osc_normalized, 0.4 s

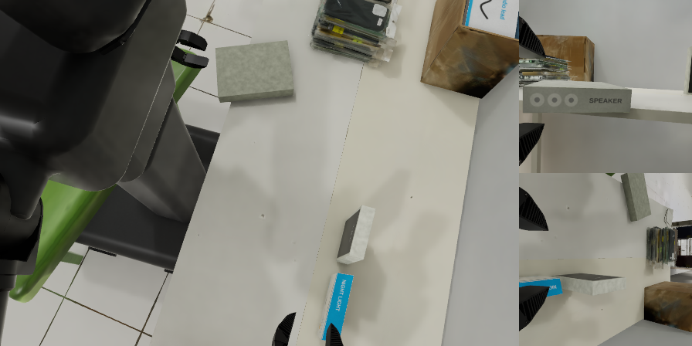R 394 -254 219, 1 82 -58, 100 -1 1, 59. L 6 295 28, 100 1 -5, -5 -4 -100, 69. Camera 297 -231 969, -8 27 -96, 96 28 0

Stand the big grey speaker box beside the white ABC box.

[0.000, 0.000, 0.000, 0.000, 0.000, 0.000, -0.27, 0.013, 0.001, -0.060, 0.064, -0.069, -0.033, -0.47]
